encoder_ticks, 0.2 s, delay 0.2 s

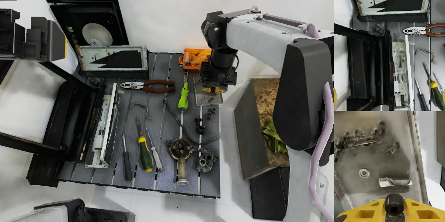R joints 20 130 103 -61 1 25, 416 -79 34, 3 1 -100, -9 -100 -2, 15. L joints 14 78 99 -83 6 11, 281 281 322, 48 2 -88, 2 -100 -1, 94. Camera 55 2 558, 46 10 -88, 11 -99 -6
2275,3526,3218,1354,2054,2332,15,2204,2934,3171,1104,2119,2176,94

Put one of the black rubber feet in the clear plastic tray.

2279,3572,3214,1350,2054,2325,10,2204,2934,3171,1104,2119,2176,94
